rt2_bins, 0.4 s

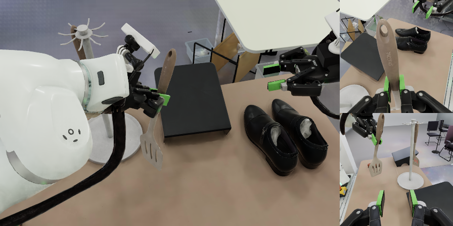R 459 -250 348, 18 95 -24, 98 -19 -1, 48. L 432 14 376, 34 -70 -62, -86 -50 8, 18. Camera -10 93 857, 63 -14 -76, -22 -97 0

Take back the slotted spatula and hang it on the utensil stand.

0 137 99 113 117 128 116 117 137 135 124 138 130 169 255
